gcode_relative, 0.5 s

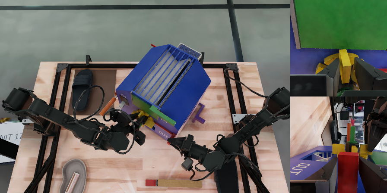R -88 -97 160, 42 89 -18, 9 15 98, 24. L 2 26 206, 67 -68 -30, -67 -73 14, 17. Camera -299 -2 1020, 43 1 -90, 1 -100 -1

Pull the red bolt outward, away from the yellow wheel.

T1 G91 G1 X0.9 Y2.3 Z0.0 A0.0 B0.0 C0.0 S42.1
T2 G91 G1 X-7.8 Y-11.8 Z-1.5 A13.0 B-11.7 C-6.9 S16.6
